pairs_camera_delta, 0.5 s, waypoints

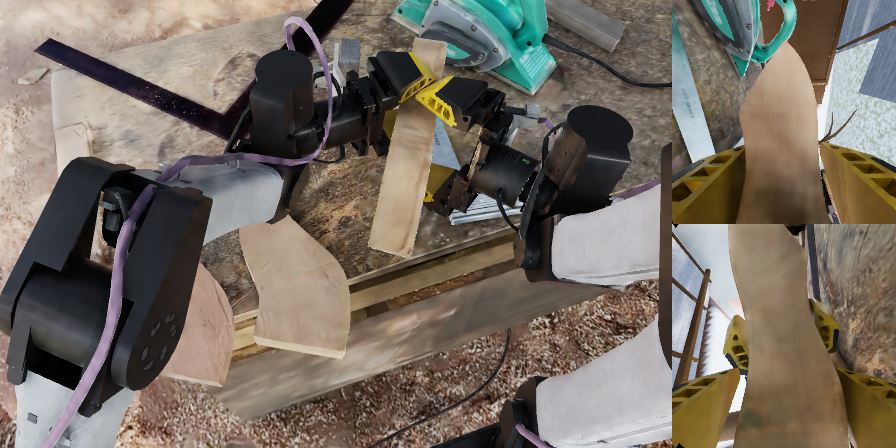R 96 -104 574, -80 -48 35, -5 65 76, 94. L 101 -154 606, 93 -32 20, 3 -47 -88, 67. Camera 595, 1 -48 -87

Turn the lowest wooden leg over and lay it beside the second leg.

R: position x=+59 y=+4 z=-6 rotation rx=+5.8 ry=+12.7 rz=+0.0 | L: position x=-12 y=-8 z=+1 rotation rx=+0.0 ry=+0.1 rz=-1.4 grip=-41
